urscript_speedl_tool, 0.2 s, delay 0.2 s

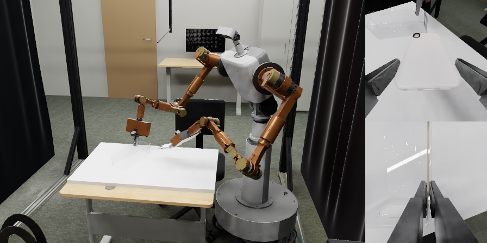R -298 840 1884, -17 95 -26, -84 -1 54, 2. L -39 757 1695, -51 68 52, 69 -3 72, 73. Camera 902, 0 34 94, 100 0 0

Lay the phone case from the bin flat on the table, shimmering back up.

speedl(in_tool([0.000, 0.000, 0.000, 0.00, 0.00, 0.00]), a=5) # right
rq_move(255) # right
speedl(in_tool([-0.133, 0.031, 0.114, -0.31, 0.63, 0.28]), a=5) # left
rq_move(69) # left
